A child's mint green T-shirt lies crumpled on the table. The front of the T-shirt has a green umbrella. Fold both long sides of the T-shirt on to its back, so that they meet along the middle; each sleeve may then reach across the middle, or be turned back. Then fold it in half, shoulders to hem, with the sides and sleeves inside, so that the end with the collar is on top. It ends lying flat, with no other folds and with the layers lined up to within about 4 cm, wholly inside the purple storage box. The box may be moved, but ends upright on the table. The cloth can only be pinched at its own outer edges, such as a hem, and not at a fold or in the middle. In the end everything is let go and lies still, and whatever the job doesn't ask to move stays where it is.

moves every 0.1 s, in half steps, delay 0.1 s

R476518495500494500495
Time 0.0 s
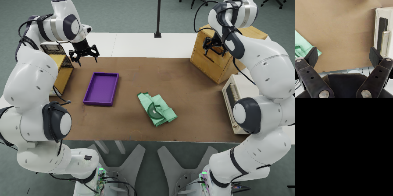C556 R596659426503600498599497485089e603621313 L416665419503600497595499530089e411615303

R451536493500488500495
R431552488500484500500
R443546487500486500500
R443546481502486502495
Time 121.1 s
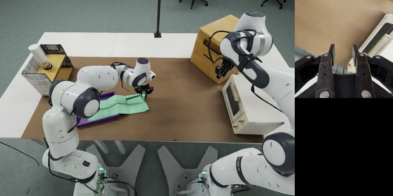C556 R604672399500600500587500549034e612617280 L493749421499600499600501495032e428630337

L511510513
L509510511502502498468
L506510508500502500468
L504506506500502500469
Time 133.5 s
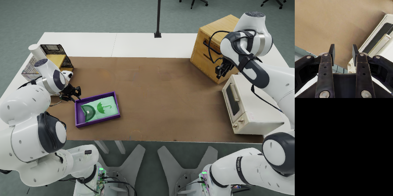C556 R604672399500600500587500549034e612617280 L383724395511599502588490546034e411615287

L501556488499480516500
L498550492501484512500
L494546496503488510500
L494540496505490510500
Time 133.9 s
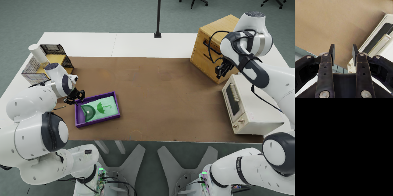C556 R604672399500600500587500549034e612617280 L384732393504600498584497555034e412615290

L494534496504492508500
L496530496504494508500
L496528498504494508500
L496528498504494508500
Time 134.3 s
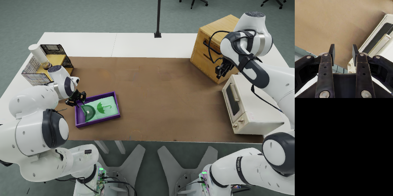C556 R604672399500600500587500549034e612617280 L384735393503600498582499557034e411614292

L496528498504496508500
L496522496506496506500
L496516496506496506500
L496510496506496506500
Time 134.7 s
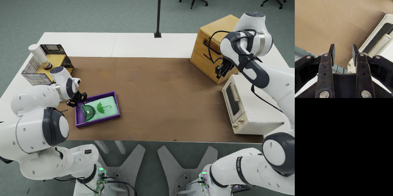C556 R604672399500600500587500549034e612617280 L385738393502600497582500557034e411614294

L496506498506498506500
L496506498506498506500
L494506498506498506500
L496504496504498504500
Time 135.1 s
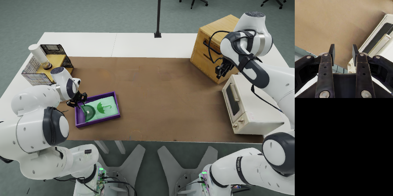C556 R604672399500600500587500549034e612617280 L384739393502600498582500558034e411614294

L498502494
L498498496
L500494496
L500494498
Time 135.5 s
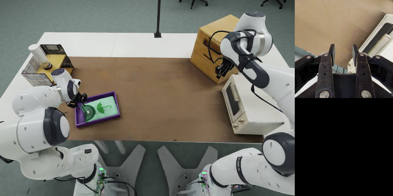C556 R604672399500600500587500549034e612617280 L384740393501600499581500558034e411615294

L500494498
hold
hold
hold
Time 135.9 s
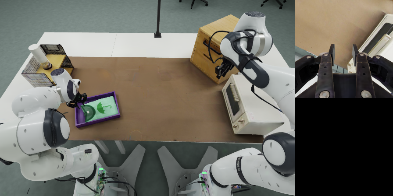C556 R604672399500600500587500549034e612617280 L384739393500600500581500558034e412615293

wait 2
L502514500
L502524502
L504530504
L502532508
L503532510
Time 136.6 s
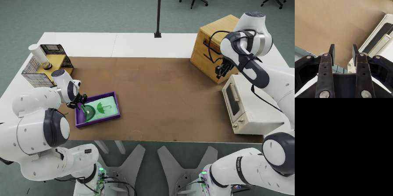C556 R604672399500600500587500549034e612617280 L384741392500600499581500558034e412615293

L503532510
L501530510
L501530510
L501526510
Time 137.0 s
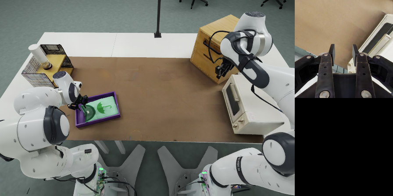C556 R604672399500600500587500549034e612617280 L384744392500600499581500558034e411615295

L501520510
L501514510
L501510510
L501508510
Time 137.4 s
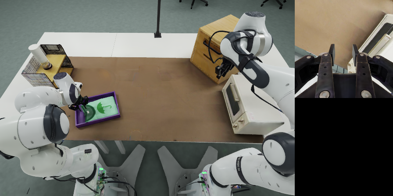C556 R604672399500600500587500549034e612617280 L384746392500600499581500558034e410615297

L502506508502500500466
L502506506500500500466
L502502504500500500466
L502502502500500500481
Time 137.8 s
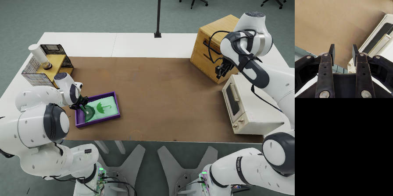C556 R604672399500600500587500549034e612617280 L384747393500600500581500558012e410615298

L502502502500500500488
L502500502500500500488
L502500502500500500488
hold
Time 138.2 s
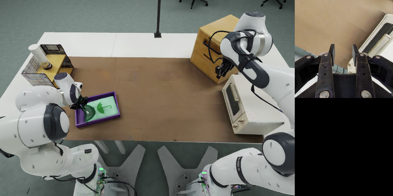C556 R604672399500600500587500549034e612617280 L384747393500600500581500558012e410615298

hold
hold
hold
hold
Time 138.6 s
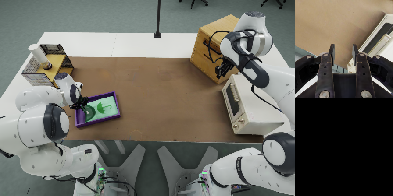C556 R604672399500600500587500549034e612617280 L384747393500600500581500558012e410615298

hold
hold
hold
hold
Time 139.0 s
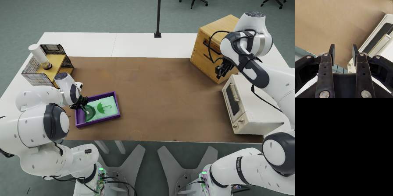C556 R604672399500600500587500549034e612617280 L385747393500600500581500558012e410615298

L500488502
L498478504
L498472508500506500490
L499470510498510500490
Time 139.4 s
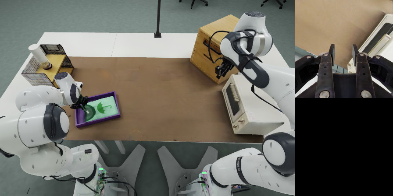C556 R604672399500600500587500549034e612617280 L385746394500600501581500558012e410615298

L497474512498516498490
L497480512496522498490
L496486506496518498490
L496494506494516498490
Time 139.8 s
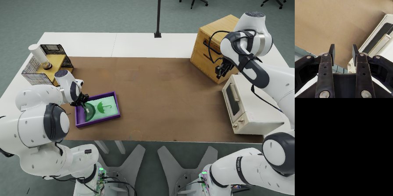C556 R604672399500600500587500549034e612617280 L385744398499600502585500553012e410615299

L494500504494516498490
L494502502494516496490
L494506500494512496490
L494508498496510496490
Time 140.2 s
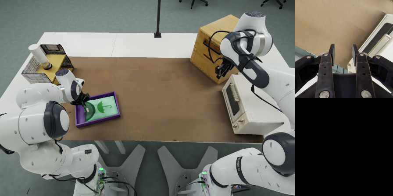C556 R604672399500600500587500549034e612617280 L385745399499600502588500548012e409615301

L496510498496508498490
L496506496498508498490
L494502498498506498490
L494496498
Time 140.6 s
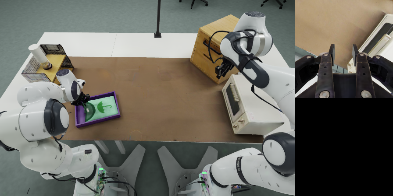C556 R604672399500600500587500549034e612617280 L385747399500600500588500547012e409615303

L494496498
L494494498
L494494498
L494494498
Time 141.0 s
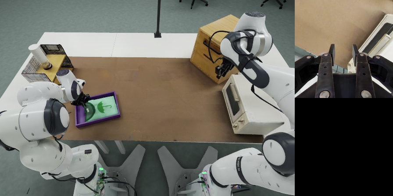C556 R604672399500600500587500549034e612617280 L385747399500600500589500546012e409615303

L496496498
L500498496
L502498496
L504498496
